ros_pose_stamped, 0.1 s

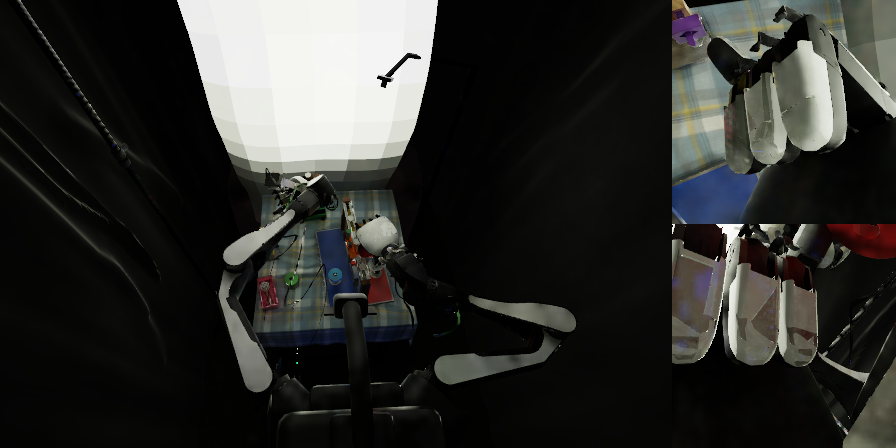R 355 -67 228, 12 53 -84, -92 -27 -30, 42, tips 40 108 71, 45 44 84, 26 79 3, 39 82 -12, 57 74 -22. L 516 197 165, -50 60 -63, 82 8 -57, 50, tips 21 -111 82, 23 -39 88, 19 -76 14, 35 -76 4, 52 -75 -7. Camera -126 46 1162, 52 -3 -85, -4 -100 1
right_pose: {position: {x: 0.3546, y: -0.0668, z: 0.2276}, orientation: {x: -0.791, y: 0.544, z: 0.105, w: 0.260}}
right_gripper: {position: 0.0423}
right_thumb: {thumb_x: 0.0401, thumb_y: 0.1084, thumb_z: 0.0715}
right_index: {index_x: 0.0447, index_y: 0.0442, index_z: 0.0838}
right_middle: {middle_x: 0.0258, middle_y: 0.0794, middle_z: 0.0034}
right_ring: {ring_x: 0.0391, ring_y: 0.0819, ring_z: -0.0120}
right_little: {little_x: 0.0567, little_y: 0.0737, little_z: -0.0216}
left_pose: {position: {x: 0.5160, y: 0.1973, z: 0.1653}, orientation: {x: -0.678, y: -0.595, z: -0.013, w: 0.432}}
left_gripper: {position: 0.0500}
left_thumb: {thumb_x: 0.0212, thumb_y: -0.1107, thumb_z: 0.0825}
left_index: {index_x: 0.0230, index_y: -0.0388, index_z: 0.0883}
left_middle: {middle_x: 0.0188, middle_y: -0.0761, middle_z: 0.0144}
left_ring: {ring_x: 0.0351, ring_y: -0.0755, ring_z: 0.0035}
left_little: {little_x: 0.0518, little_y: -0.0749, little_z: -0.0069}

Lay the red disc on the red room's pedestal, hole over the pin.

right_pose: {position: {x: 0.3626, y: -0.0986, z: 0.2069}, orientation: {x: -0.795, y: 0.548, z: 0.107, w: 0.239}}
right_gripper: {position: 0.0233}
right_thumb: {thumb_x: 0.0401, thumb_y: 0.1085, thumb_z: 0.0715}
right_little: {little_x: 0.0566, little_y: 0.0736, little_z: -0.0216}
left_pose: {position: {x: 0.5160, y: 0.1971, z: 0.1653}, orientation: {x: -0.678, y: -0.595, z: -0.014, w: 0.432}}
left_gripper: {position: 0.0558}
left_thumb: {thumb_x: 0.0212, thumb_y: -0.1105, thumb_z: 0.0825}
left_index: {index_x: 0.0231, index_y: -0.0396, index_z: 0.0881}
